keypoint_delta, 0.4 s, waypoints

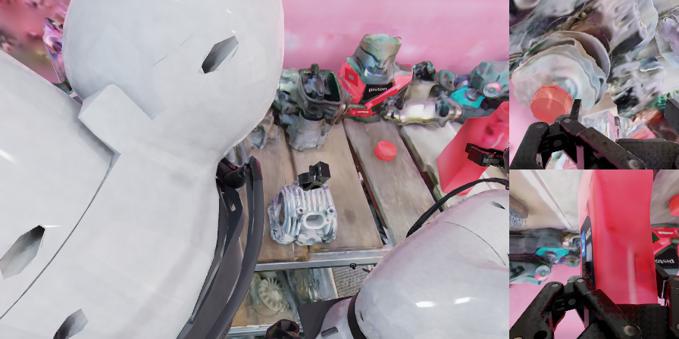R 585 558 547, -3 54 84, -100 0 -4, 63. L -81 420 583, -16 98 11, -28 6 -96, 88. Camera 698, 8 78 62, 99 -10 0

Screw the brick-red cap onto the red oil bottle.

R498478498457499500534499501 L472496623550499471524511477
